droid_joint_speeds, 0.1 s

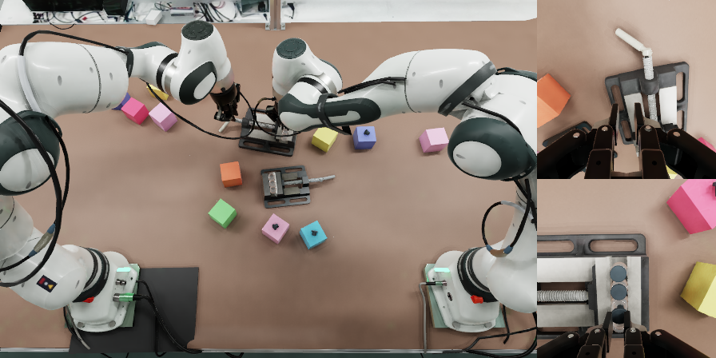R joints 35 37 14 -94 -11 130 65, 465 -21 89, 0 0 -100, -20 -98 0, 15. L joints -32 17 -7 -118 -3 140 -103, 474 147 141, 1 -11 -99, 92 -38 5, 19. Camera -85 24 1035, 36 1 -93, 0 -100 -1

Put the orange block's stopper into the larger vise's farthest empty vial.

[0.00, 0.00, 0.00, 0.00, 0.00, 0.00, 0.00, 0.83, -0.11, 0.08, 0.07, 0.14, 0.13, -0.16, -0.13, 0.93]
